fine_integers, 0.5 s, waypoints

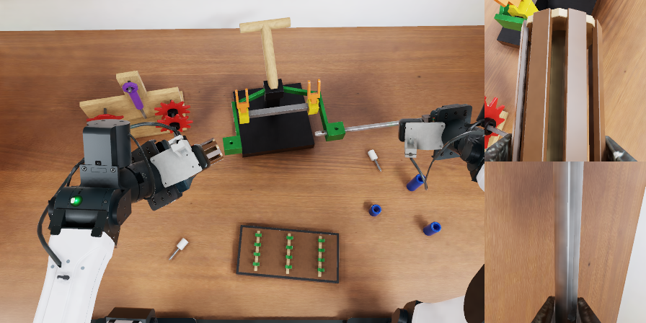R 417 -331 125, 69 16 -71, 70 8 71, 10. L 288 156 213, 51 -48 -71, -84 -45 -30, 43. Camera 25 41 881, 37 2 -93, 0 -100 -2
41747,-33108,12485,16603,19270,8516,988,28788,15561,21281,23112,-15833,11333,4307

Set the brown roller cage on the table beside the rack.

40775,-29160,12119,16552,19466,8551,0,27480,22076,19397,24322,-13558,11101,3212
